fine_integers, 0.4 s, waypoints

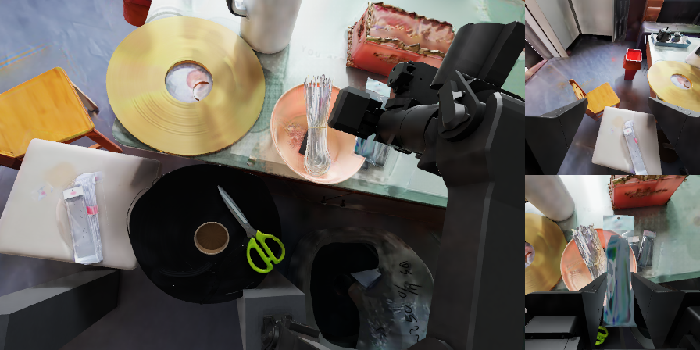R 400 -448 220, 42 -14 -90, -31 -95 0, 30. L 351 314 288, 78 2 -63, 1 -100 -2, 86. Camera 230 -192 602, 20 -14 -97, -3 -99 14
39966,-44805,22024,29556,-4774,6912,2971,35060,31391,28751,-28163,-25,-13390,8600

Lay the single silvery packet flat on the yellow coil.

40567,-41710,24784,29633,-4529,6930,2276,35060,31394,28757,-28155,-38,-13402,8600
